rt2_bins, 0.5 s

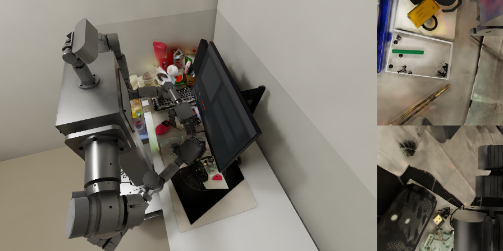R 334 -98 60, 19 21 -96, -98 -2 -20, 30, tips -62 -71 134, -65 -107 130, -41 -123 129, -6 -90 64. L 321 69 35, -26 -2 -97, 60 -79 -15, 99, tips -60 61 142, -82 170 130, -62 200 127, -11 105 33. Camera 181 -537 973, 16 55 -82, 96 -28 0

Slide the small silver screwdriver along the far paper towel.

0 128 128 128 128 128 128 191 128 128 128 128 128 128 128 128 128 128 128 128 133 147 134 127 134 140 59 128 128 128 128 128 128 128 128 128 128 128 128
